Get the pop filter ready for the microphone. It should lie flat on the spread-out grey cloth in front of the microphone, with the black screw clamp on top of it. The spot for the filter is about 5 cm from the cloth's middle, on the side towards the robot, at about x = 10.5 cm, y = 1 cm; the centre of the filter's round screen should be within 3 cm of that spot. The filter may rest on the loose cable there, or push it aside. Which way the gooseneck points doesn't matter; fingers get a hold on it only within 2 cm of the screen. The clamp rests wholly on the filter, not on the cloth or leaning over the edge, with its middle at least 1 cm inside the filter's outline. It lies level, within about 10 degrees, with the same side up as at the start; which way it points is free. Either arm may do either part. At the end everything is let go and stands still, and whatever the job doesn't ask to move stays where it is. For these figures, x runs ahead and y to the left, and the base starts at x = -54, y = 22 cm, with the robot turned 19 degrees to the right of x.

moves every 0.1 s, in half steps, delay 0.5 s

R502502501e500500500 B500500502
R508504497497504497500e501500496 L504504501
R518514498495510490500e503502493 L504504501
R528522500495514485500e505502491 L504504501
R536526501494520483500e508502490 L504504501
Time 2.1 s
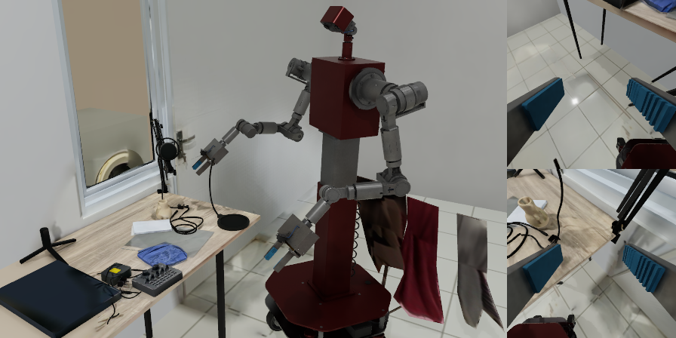C520 R433683746430567475467501594075e543645794 L516703576433570473466504594075e629647614 E500554

R544530502493524480500e509502488 L502504501
R552532505493528478500e511502487
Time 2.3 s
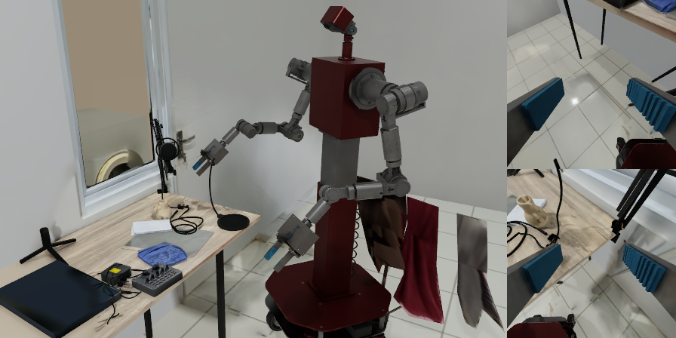C520 R434684747431568475468501595075e543645794 L516703576433570473466504594075e629647614 E500554

R557534509493532478500e513502483
R562532511495536479500e513502482
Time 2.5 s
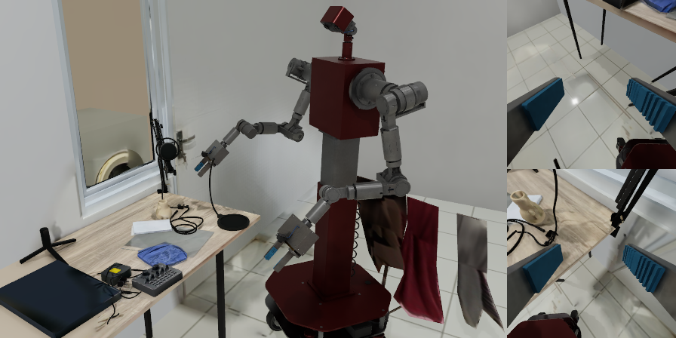C520 R436686747433571478472504596075e543645794 L516703576433570473466504594075e629647614 E500554

R568528513498540478500e513502482
R571524516497542480500e513502482
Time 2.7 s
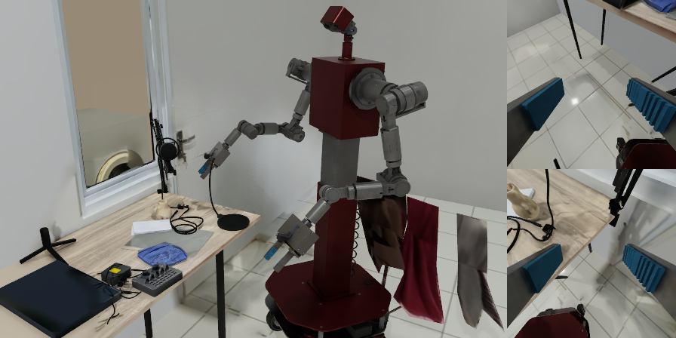C520 R440690748437575482481508598075e544645792 L516703576433570473466504594075e629647614 E500554

R573520521498544482500e516502480
R575514522502546484500e516502480
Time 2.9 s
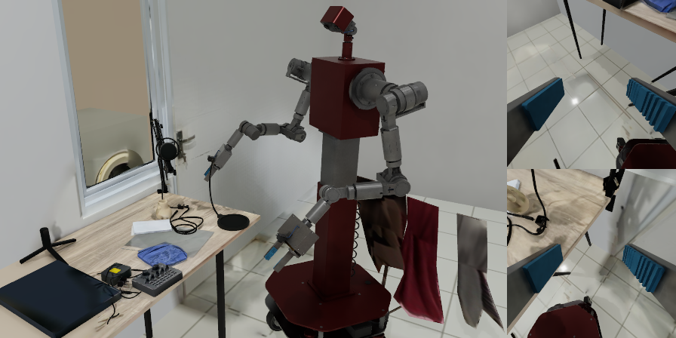C520 R446694749441580487493511599075e545645791 L516703576433570473466504594075e629647614 E500554

R573508521502548488500e514500480
R571502523504548491500e516500480
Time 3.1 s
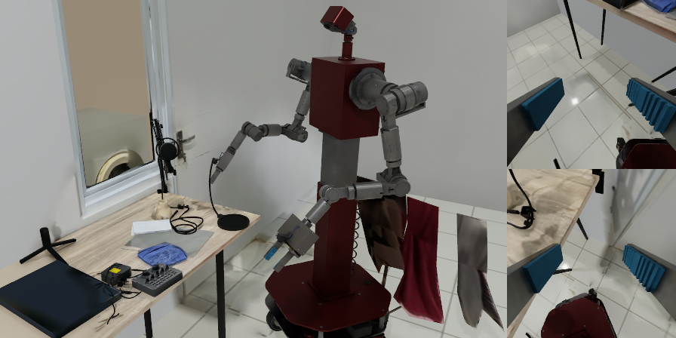C520 R454697751447585495509512599075e547645789 L516703576433570473466504594075e629647614 E500554

R570496525505546493500e513500482
R566492523506544496500e515500482
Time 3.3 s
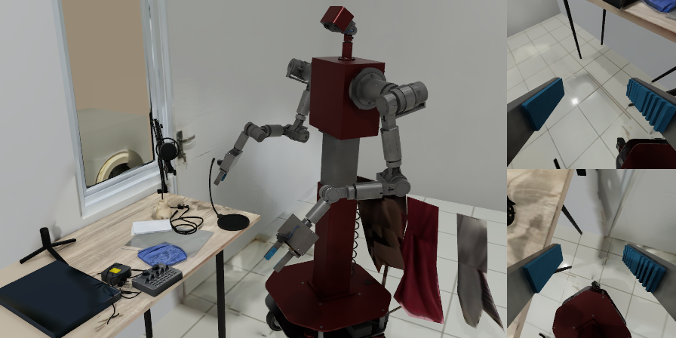C520 R461700753453588503526511596075e548646787 L516703576433570473466504594075e629647614 E500554

R562488522505542498500e513500483
R555486519504538500500e512500485
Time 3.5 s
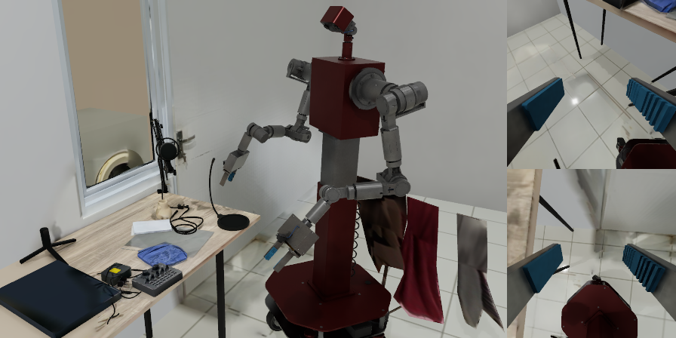C520 R470701756460591512544508589075e550646785 L516703576433570473466504594075e629647614 E500554

R547486516506534500500e510500485
R542486514506530502500e509498486
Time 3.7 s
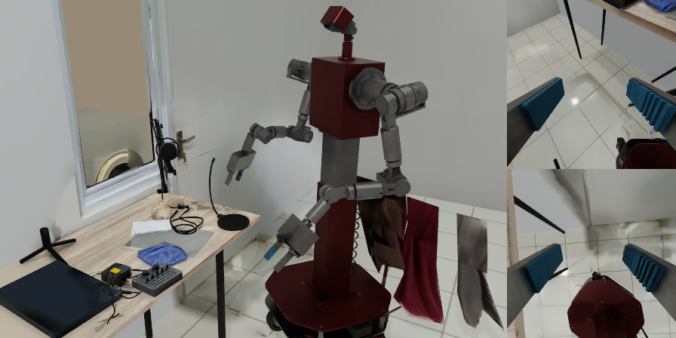C520 R477701759466592521560504580075e551646783 L516703576433570473466504594075e629647614 E500554

R532488510505522504500e507500492
R523490507503516503500e505500493
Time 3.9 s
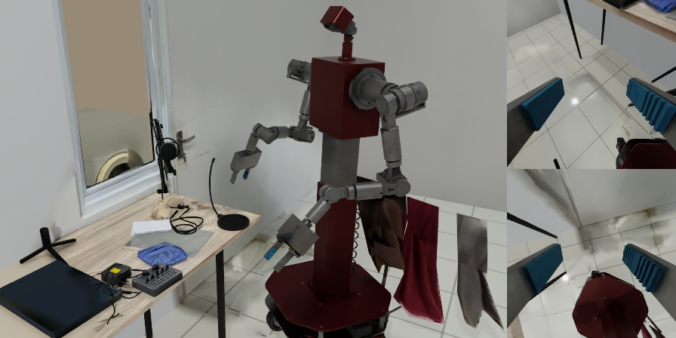C520 R485700763471591528573501569075e553646782 L516703576433570473466504594075e629647614 E500554

R513494501502510501500e502500494
R503498497e500500496
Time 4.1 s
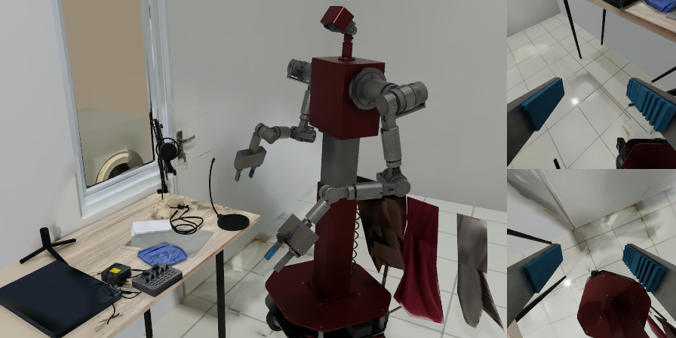C520 R490699765476591535582500558075e554646780 L516703576433570473466504594075e629647614 E500554

R497500497
R497500497
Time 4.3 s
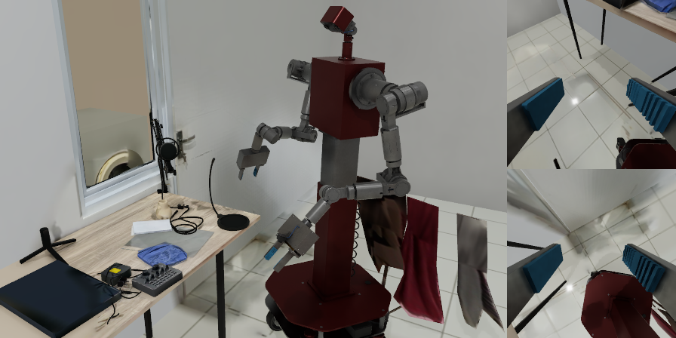C520 R495698767479589539587499549075e555646779 L516703576433570473466504594075e629647614 E500554

R498500495
R498500495
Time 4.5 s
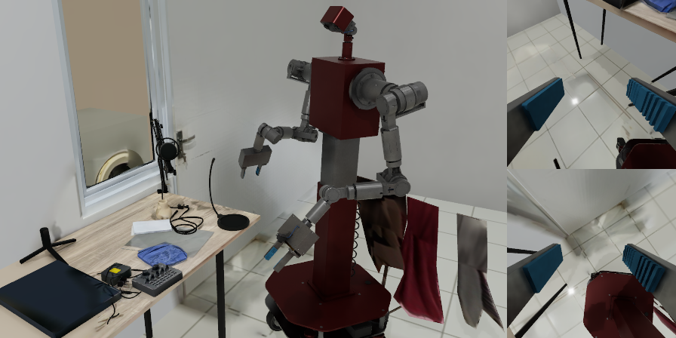C520 R497697768481589542590499544075e556646778 L516703576433570473466504594075e629647614 E500554

hold
B503504505
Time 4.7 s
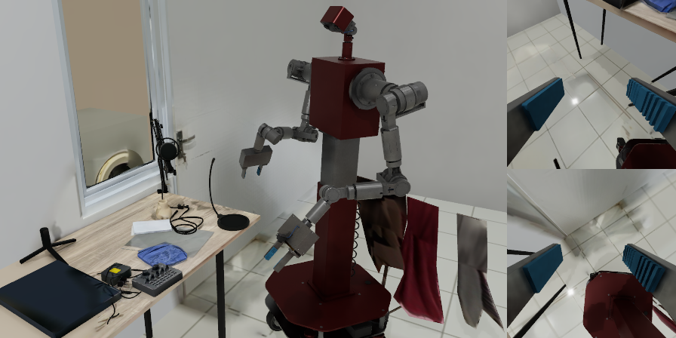C520 R498697768481589543590498544075e556645778 L516703576433570473466504594075e629647614 E500554

B506507509
B509511512
B511514513
B512515514
B512515514
B512514514
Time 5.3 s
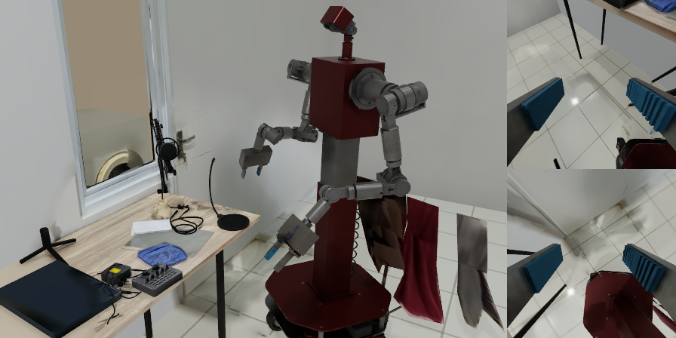C520 R498697767481589542590498544075e555645778 L517703575434570473466504594075e629647614 E500554

B512514514
B512514514
